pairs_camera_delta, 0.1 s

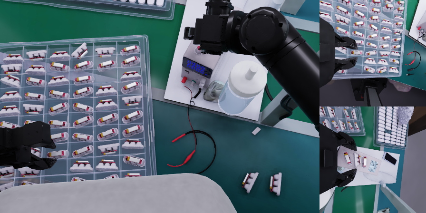R 131 -181 827, 11 -15 98, 99 13 -9, 74. L -288 127 847, 33 24 91, 14 94 -30, 30. Camera 891, 0 -31 -95

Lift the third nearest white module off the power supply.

R: position x=+0 y=+2 z=+5 rotation rx=-0.2 ry=+0.2 rz=+0.0 grip=-2 | L: position x=+6 y=-9 z=-26 rotation rx=+0.6 ry=-0.1 rz=+0.4 grip=+1
